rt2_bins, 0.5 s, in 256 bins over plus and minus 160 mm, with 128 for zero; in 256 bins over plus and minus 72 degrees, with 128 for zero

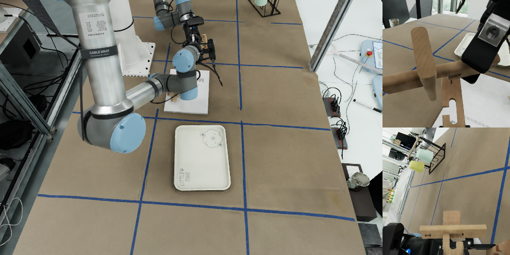R 383 -108 192, 17 87 -46, 22 -49 -84, 28. L 383 -87 101, 32 -79 -53, -91 -41 7, 28. Camera 409 -1138 998, -4 57 -82, 100 6 0

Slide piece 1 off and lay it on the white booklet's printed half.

0 143 69 111 130 126 155 255 73 124 111 164 132 84 255
